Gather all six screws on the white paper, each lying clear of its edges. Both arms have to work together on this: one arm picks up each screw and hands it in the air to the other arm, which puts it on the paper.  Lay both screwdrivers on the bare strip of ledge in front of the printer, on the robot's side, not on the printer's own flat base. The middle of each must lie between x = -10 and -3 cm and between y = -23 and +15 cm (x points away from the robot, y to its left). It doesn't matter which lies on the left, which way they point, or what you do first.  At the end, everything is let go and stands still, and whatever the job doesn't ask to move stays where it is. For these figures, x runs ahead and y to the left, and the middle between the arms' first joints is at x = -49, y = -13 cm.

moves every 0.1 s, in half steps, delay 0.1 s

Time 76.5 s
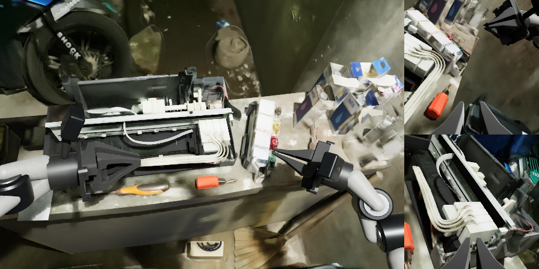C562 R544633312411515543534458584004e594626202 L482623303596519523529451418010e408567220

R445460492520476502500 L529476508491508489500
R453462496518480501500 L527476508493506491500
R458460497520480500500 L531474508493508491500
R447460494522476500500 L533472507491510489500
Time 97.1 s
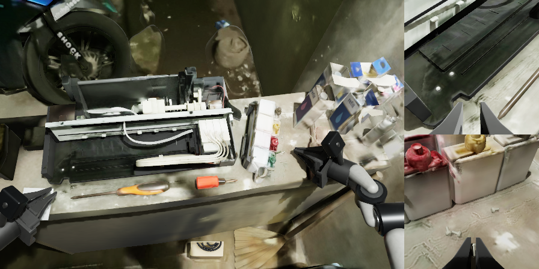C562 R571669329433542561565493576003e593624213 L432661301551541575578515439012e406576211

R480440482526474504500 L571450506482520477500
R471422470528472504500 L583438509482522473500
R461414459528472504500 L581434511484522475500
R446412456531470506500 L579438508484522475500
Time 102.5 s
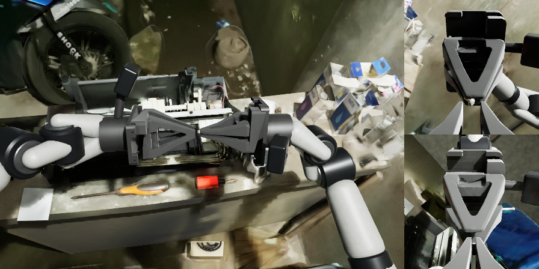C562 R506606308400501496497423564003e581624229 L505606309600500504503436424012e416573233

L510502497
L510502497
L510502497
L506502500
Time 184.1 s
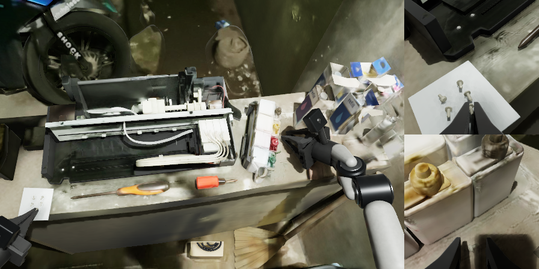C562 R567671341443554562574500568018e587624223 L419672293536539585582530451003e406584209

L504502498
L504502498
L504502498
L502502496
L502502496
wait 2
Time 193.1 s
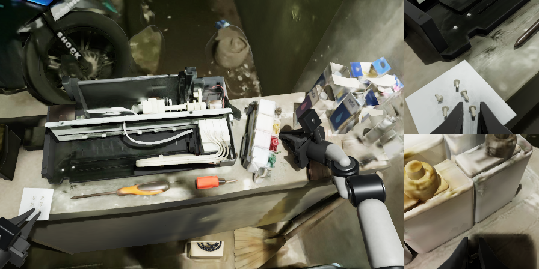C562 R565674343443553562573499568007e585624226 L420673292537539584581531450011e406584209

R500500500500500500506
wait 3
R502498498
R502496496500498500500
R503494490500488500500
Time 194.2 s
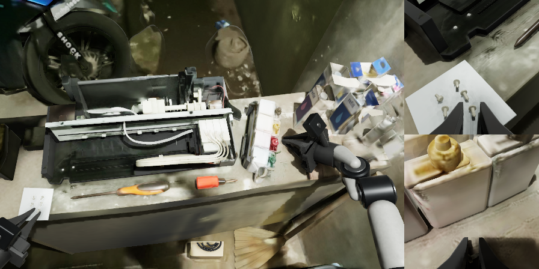C562 R567674338434554553562499578007e588621226 L420673292537539584581531450011e406584209

R512496477500474500500
R509496483500480498500
R503496490502488500500
R503496494502488500500
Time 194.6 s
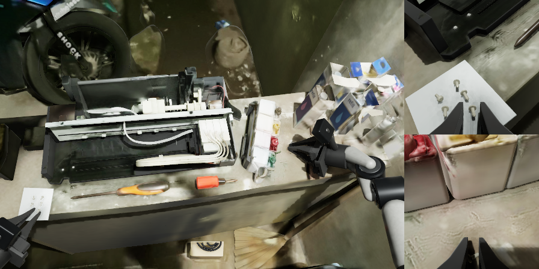C562 R570674333427554542549500587007e591618228 L420673292537539584581531450011e406584209

R501498492500486500500
R501498492500488498500
R499498492502490498500
R500498494502490498500
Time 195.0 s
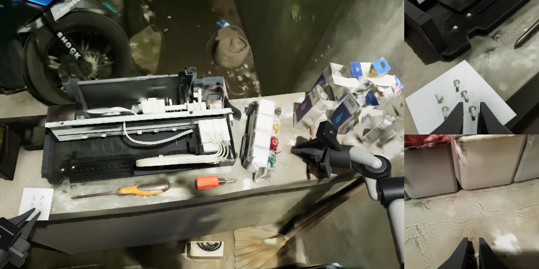C562 R571674331424554536543500590007e591617229 L420673292537539584581531450011e406584209

R500500494500490500500
R499500492500490500500
R496500496500494500500
R494500498
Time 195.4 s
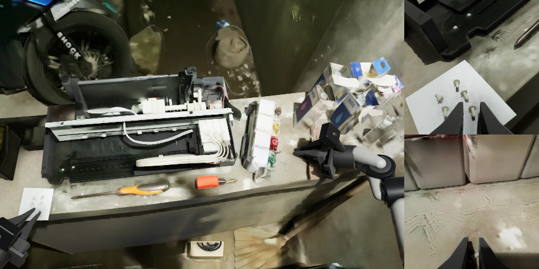C562 R573674330422554532538500592007e591616231 L420673292537539584581531450011e406584209

R494500498
R494500498
R494498500
R494498500
R494500500
R494500498
R494502498
R494500498
R494500498
R494500498
R494498500
R494498500
R496498500
R496498500
R496500500
R496500500
hold
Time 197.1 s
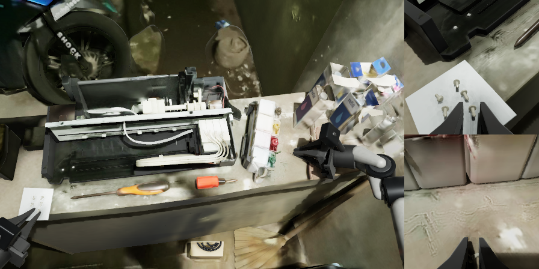C562 R573674330422554532538500593007e591615231 L420673292537539584581531450011e406584209

hold
hold
R498500500502500500514
R498498500502500500512
R498498500500500500507
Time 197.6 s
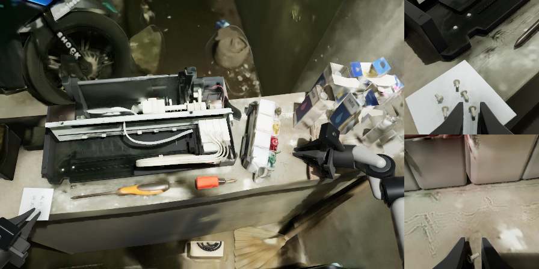C562 R572674330422555532537499593015e591615231 L420673292537539584581531450011e406584209

hold
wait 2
R498496500
R500496500500504500500
R500496500500512500500
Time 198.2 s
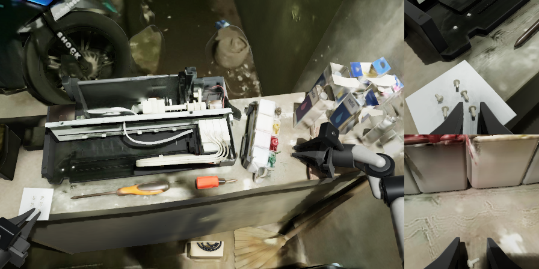C562 R571673330422554532537499593019e591616230 L420673292537539584581531450011e406584209

R504496500500520500500
R506498496498528500500
R508498495498536500500
R507500493500538500500
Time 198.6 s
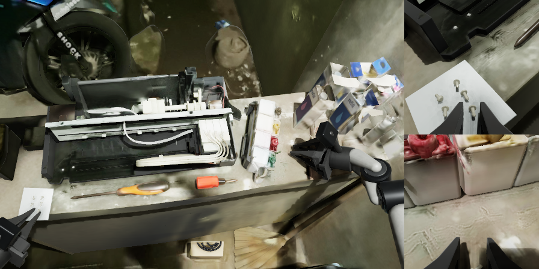C562 R571671331430555546554499584019e593619222 L420673292537539584581531450011e406584209

R505504492498538500500
R505504492498538500500
R506500496498538500500
R506498498498538502500
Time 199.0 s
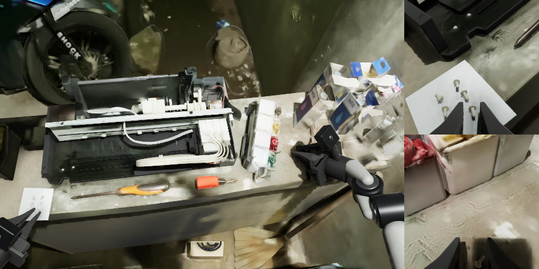C562 R572671330443556561572498569019e593624213 L420673292537539584581531450011e406584209

R500500496500538502500
R500502496500540502500
R502504494498540502500
R502502494498538502500
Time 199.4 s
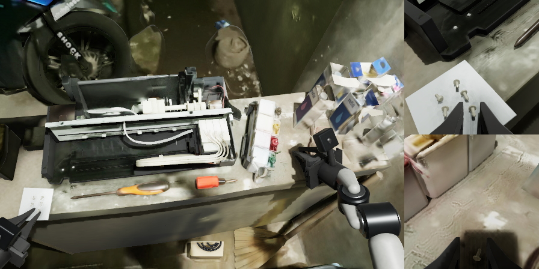C562 R573671330462556574588498547019e587629207 L420673292537539584581531450011e406584209

R504498496500538502500
R504500498500534502500
R502504496500530502500
R500504496500520500500
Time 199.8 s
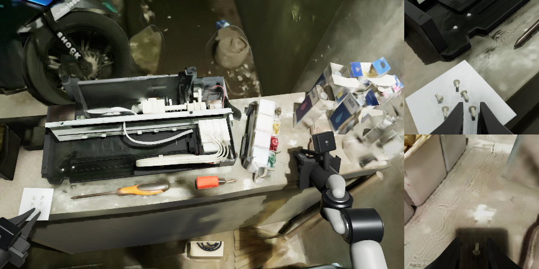C562 R574671329482556581597499523019e579635205 L420673292537539584581531450011e406584209

R498504496498514500500
R500504498498508500500
hold
hold
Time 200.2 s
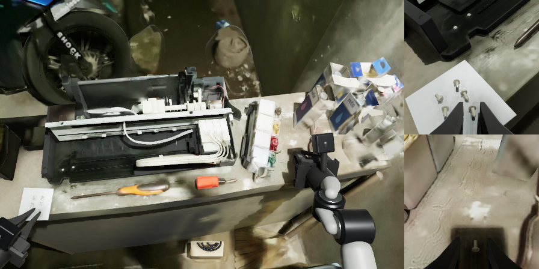C562 R574671329488556582599499515019e575636205 L420673292537539584581531450011e406584209

hold
R502504502
R500508504
R502508504
R502508502
R502504504
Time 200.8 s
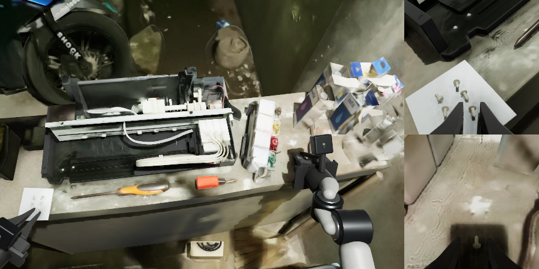C562 R574673328488557581599499515019e575637205 L420673292537539584581531450011e406584209

R502504504
R500504502
R500502504
R500504502
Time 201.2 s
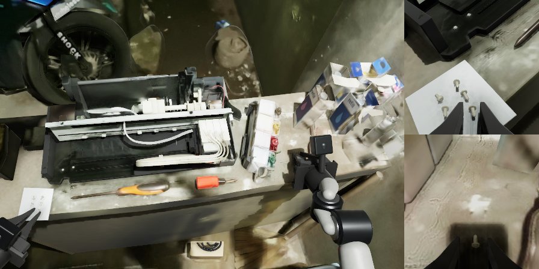C562 R574674329489557582599499514019e574637205 L420673292537539584581531450011e406584209

R502504502
R502504502
R500506502
R500506502
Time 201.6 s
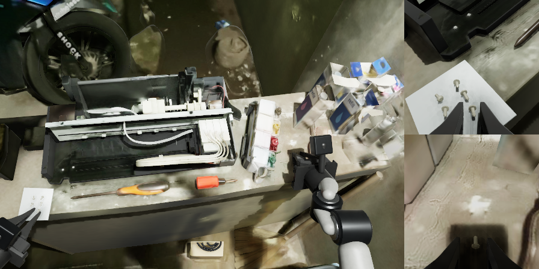C562 R574674329489556582599499514019e574637205 L420673292537539584581531450011e406584209

R500504500
R500504500
R502504500
R500504500
R500504500
R502504500
R500504500
R500504500
R502504500
R500504500500500500495
R500504500500500500495
R500504500500500500493
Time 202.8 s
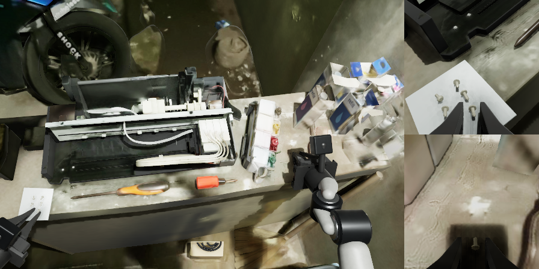C562 R574674329489556582599499514015e574637205 L420673292537539584581531450011e406584209

R502504502500500500494
R502502502500500500495
R502502500498500500495
R502504500
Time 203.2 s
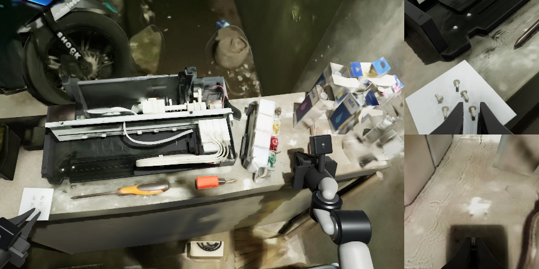C562 R574674329489556582599499514004e574637205 L420673292537539584581531450011e406584209

hold
hold
R502502500500500500506
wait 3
R502502500500500500515
R500504500500500500515
R500504500498500500510
hold
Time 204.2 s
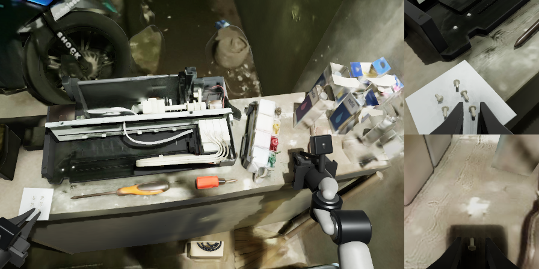C562 R574674329489556582599499514017e574637205 L420673292537539584581531450011e406584209

hold
hold
R500500500
hold
R500496498
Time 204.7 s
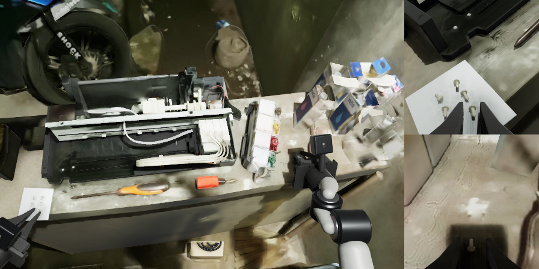C562 R574674329489556582599499514018e574637205 L420673292537539584581531450011e406584209

R500492498
R500490498
R500486498
R500486500
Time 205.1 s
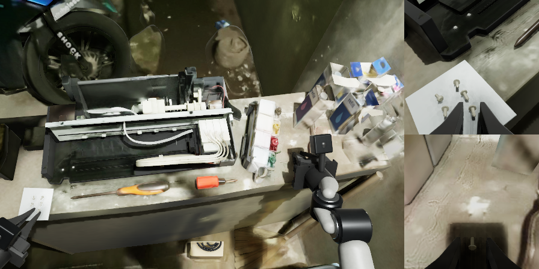C562 R574673329489557581599499514018e574637205 L420673292537539584581531450011e406584209

R500490500
R502494498
R502494500
R502494500
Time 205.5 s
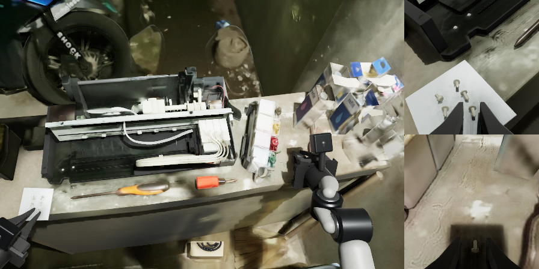C562 R573673329489557582599499515018e574637205 L420673292537539584581531450011e406584209

R502494500
R502496500
R502496500
R502496498
R502496500
R502496500
R502494500
R502496500
R502496500
R502494500
R502496500
R502494500
R502496500
R502496500
R502494500
R502494500
R502496500
R502496500
R502494500
R502494500
R502496500
R502494500
R502494500
R502496500
R502498500
R502502502
hold
R502502502
R502498502
R502500500
R500500502
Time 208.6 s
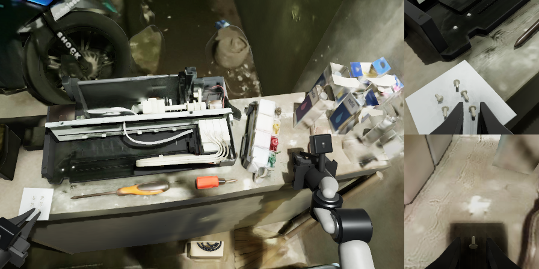C562 R574674329489557581599499514018e574637205 L420673292537539584581531450011e406584209

R502500502
hold
R500502500
hold
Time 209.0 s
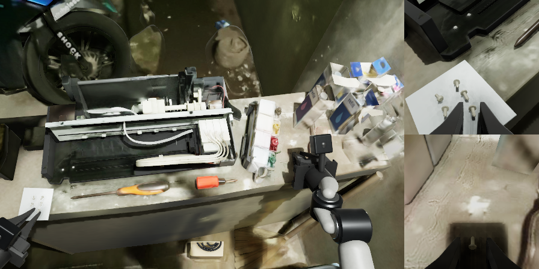C562 R574674329489557581599499514018e574637205 L420673292537539584581531450011e406584209

hold
hold
hold
R500500500502500500495
R500500500502500500495
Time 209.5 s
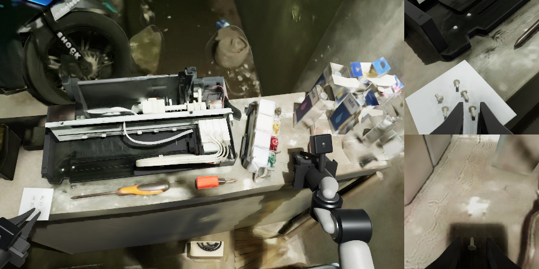C562 R574674329489557582599499514017e574637205 L420673292537539584581531450011e406584209

R500498500500500500493
R500500500500500500495
R500500500500500500495
R500500500500500500495
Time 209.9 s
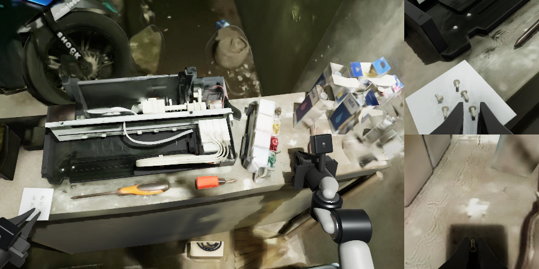C562 R574674329489556582599499514005e574637205 L420673292537539584581531450011e406584209

hold
hold
hold
R500500498500500500506
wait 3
R500496500 L504492500
R500492500 L506484502500500498500
R500484498502496500500 L518472505496504494500
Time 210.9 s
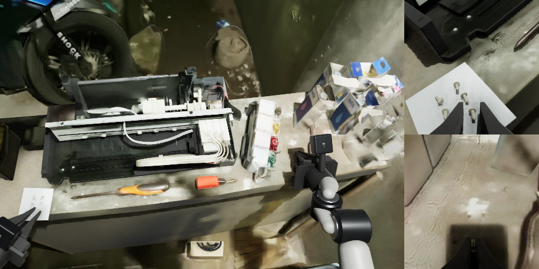C562 R574674329489556582599499514004e575636205 L420671293537539584581531450011e406583209

R500476498506492500500 L526468504491508491500
R501472492512484499500 L539458509491512487500
R505470488516480499500 L547456510489514485500
R499468482518474499500 L555456510487516483500
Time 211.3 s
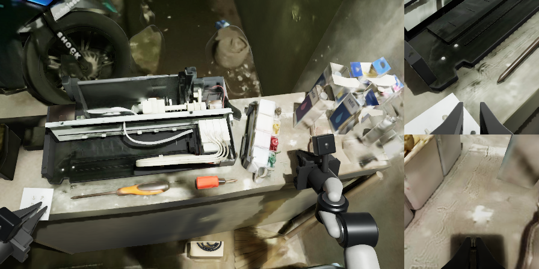C562 R574670328483552584598497522004e577636202 L427665294546541579579522443011e405577208

R490464481522470498500 L555454510486516481500
R482458479522468498500 L555456510486514481500
R474454476522468498500 L557458509486516481500
R464444477524468496500 L559458509486516481500
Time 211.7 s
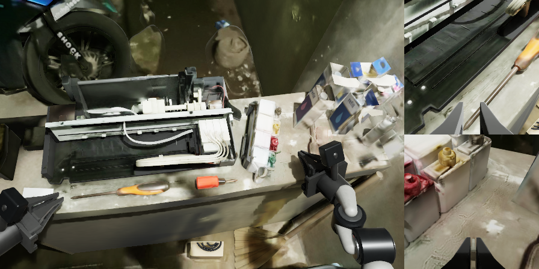C562 R571662325465539585591491541004e583633196 L439656296560541569574506433011e404571208

R456442478522468496500 L557456509487516483500
R454442478522466498500 L557454509488516481500
R456438480524466498500 L557454511488516481500
R458440477524468498500 L559456511486516481500
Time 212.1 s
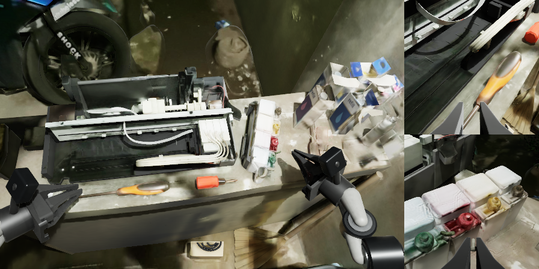C562 R562651320446527580578481559004e586631192 L450647298572539558565489425011e405567209

R454440478524468498500 L561452515488516481500
R452442480522468498500 L563450515488518481500
R450442482524468496500 L563452513488518481500
R445442486524466496500 L561450513488516479500
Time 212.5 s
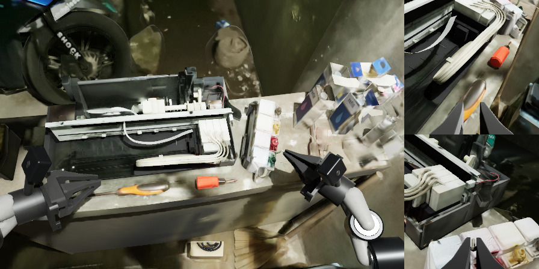C562 R553641315429516569563470572004e589630192 L461639300583534545554474420011e405566211

R441444491524466498500 L563450513488516479500
R441450495524468498500 L563452511488518481500
R441454495524468498500 L565450511488518479500
R441450495524468496500 L563450513488516479500
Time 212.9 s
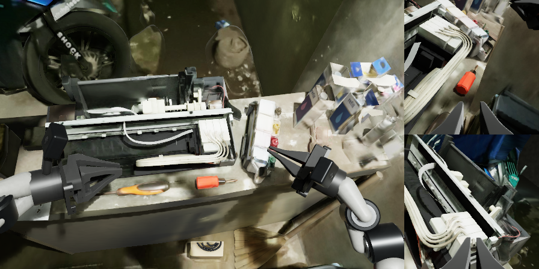C562 R540631313415506552544457578004e590628198 L473630302591526532541460418011e406567215

R443450495526468496500 L561454511486516481500
R441450495526468496500 L559454513486518481500
R442452497524470496500 L557452515488516481500
R442450497526468496500 L559452513488516479500
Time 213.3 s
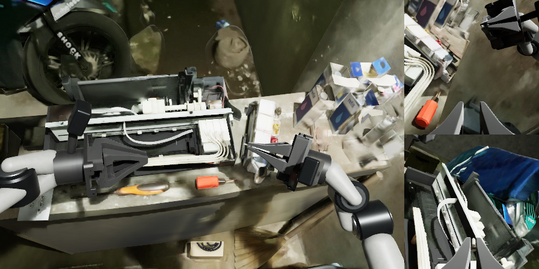C562 R526621310404501528522441578004e590627210 L487619305597514518523446419011e409570222

R441450495526468498500 L559454511486516479500
R441448495526470498500 L557456513489514483500
R439448495526470498500 L557454513491512485500
R454458498520478496500 L543464509495508488500
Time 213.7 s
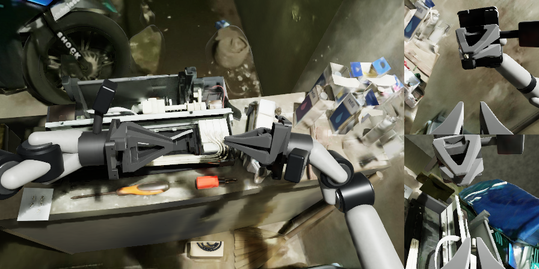C562 R514613308400499506505429570004e587625221 L499611307600503507508437423011e412573228

R468470501512488497500 L525478506498504494500
R480482500508492497500 L512488503
R482488497506492498500 L506490505498502498500
R486488499506494500500 L508490505
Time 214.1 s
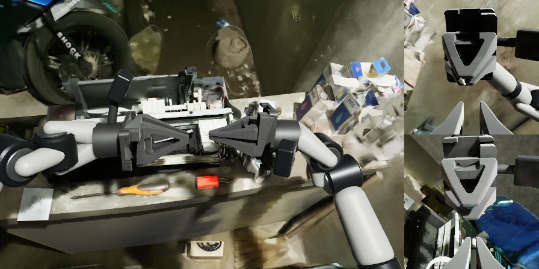C562 R510609308400500499499425567004e584623227 L502608307600501504504436423011e414574231

R490490499504496500500 L506492505
R490494499 L504494504
R490494499502498498500 L502496504
R490490499504496498500 L502496504
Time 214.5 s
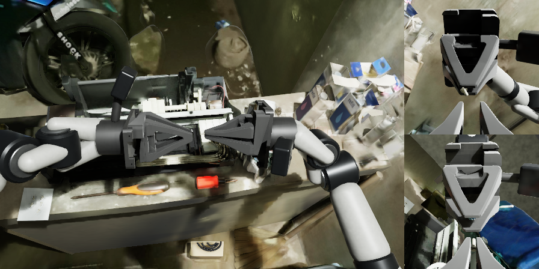C562 R508607308400500497498424565004e583623228 L503607307600500503503436423011e414574232

R490488499 L500496504
R490488499 L500494504
R492494499 L500496504
R494494500 L500498504
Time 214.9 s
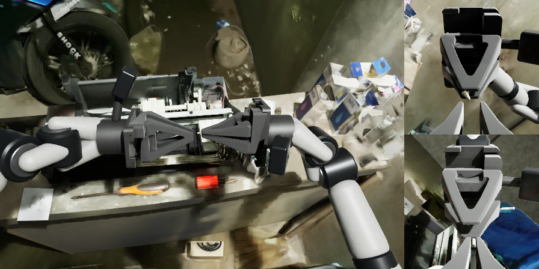C562 R507607308400501496497424565004e583623229 L504606307600500503503436423011e415574232

R496494500
R496494500
R498494500
R498494500
R498494500
R498494500
R498494500
R498496500
hold
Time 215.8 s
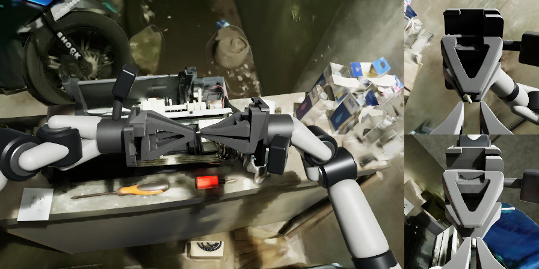C562 R506606308400501496497423564004e583623229 L504606308600500504503436423011e415574232

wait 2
L504500500
L510498497
L512498495
L512500495
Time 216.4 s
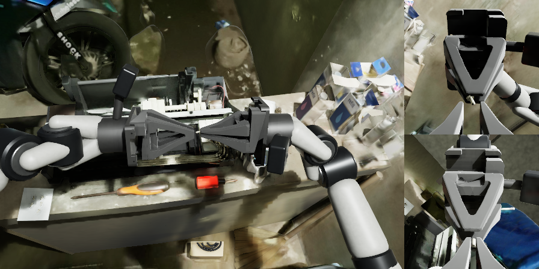C562 R506606308400501496496423564004e583623230 L504606308600501505504436424011e415574232

L513498493
L513496493
L514496495
L510498495
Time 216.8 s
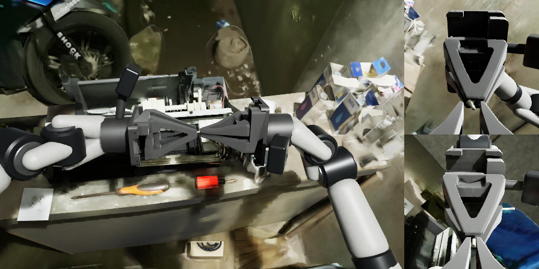C562 R506606308400501496496423564004e583623230 L505606308600501505504436424011e415574232

L507498493
L505498494
L505498494
L506498496
L506498496
L504500496
L502500496
L504500496
L504500496
L502500496
L502500496
L504500496
L504500496
L502500496
L502500496
L504500496
L504500496
L502500496
L502500496
L504500496
L504500496
L502500496
L502500496
L504500496
L506500496
L508500495
L508500495
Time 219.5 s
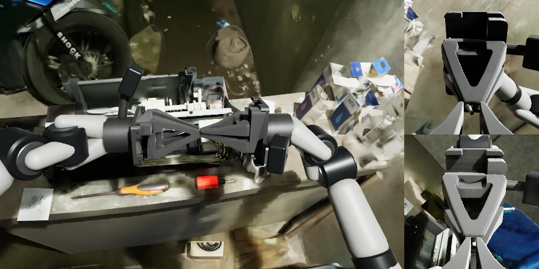C562 R506606308400501496496423564004e583623230 L506606308600501505504436423011e415575233

L506500496
L506500496500502498495
L506500496500502498495
L506500496500502498495
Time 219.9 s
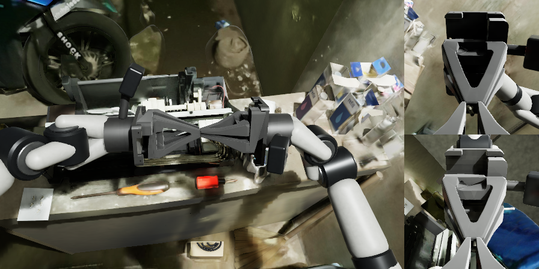C562 R506606308400501496496423564004e583623230 L506606309600501505505436423006e415575233

L506498496500502498495
L505498494
L505498494
L505498494500502498506
L505498494
L505498494
L505498494
L505498494
L505498494
L506500496
L506500496
R500500500502500500515 L504500496
R500500500502500500515 L504500496
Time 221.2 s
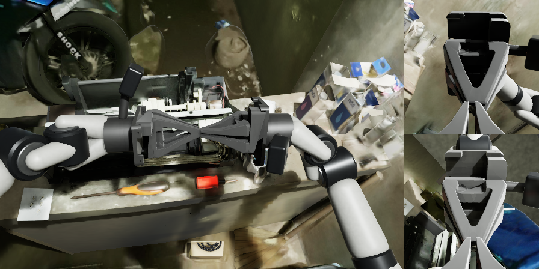C562 R506606308400501496496423564006e583623230 L506606308600501505505436424004e415575233

R498500498500500500510 L504498498
L502496500
L502494500
L502494502
L502494502
L502494502
L502494502
L502494500
L502494500
L502494502
L502494502
L502494502
L492498501502500502500
L480500500
L458510497507494507500
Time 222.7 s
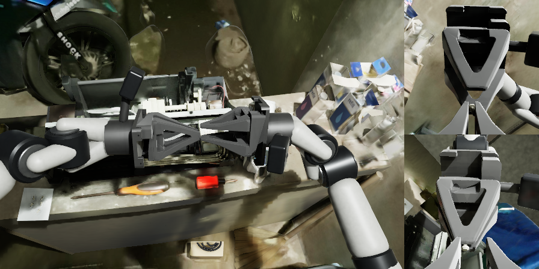C562 R506606308400501496496423564018e583623230 L506607307600500504503435424004e415575232

L438524501509488513500
L422542504512482521500
R502498502 L422554500512480523500
R502498502 L438544499510484519500
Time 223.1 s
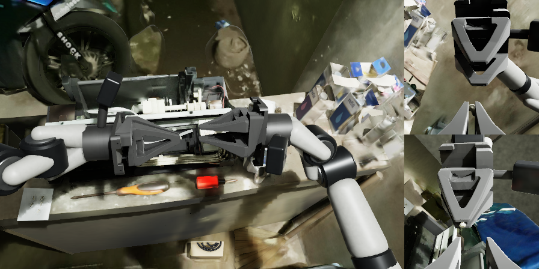C562 R506606307400501495496423564018e583623230 L497609306599506511512441420004e411571227

L436544503510484519500
L432546502514480521500
L438544499512482519500
L436546499510482521500
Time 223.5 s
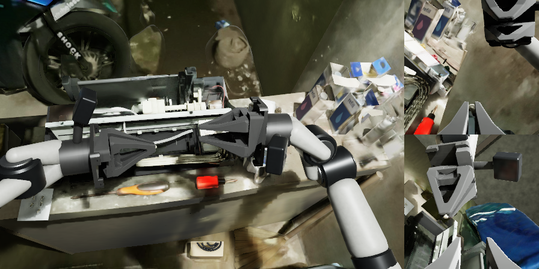C562 R506606307400501495496423564018e583623230 L486617306596515522527450417004e408568221

L430546502512480523500
L436542499510484519500
L434546497510484521500
L430548500514480523500
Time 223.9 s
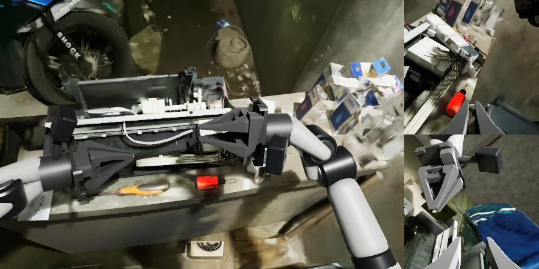C562 R506606307400501495496423564018e583623230 L476624305591524533541461417004e406566216

L436542499512482519500
L436544497510484519500
L428544498514482523500
L431542496510482521500
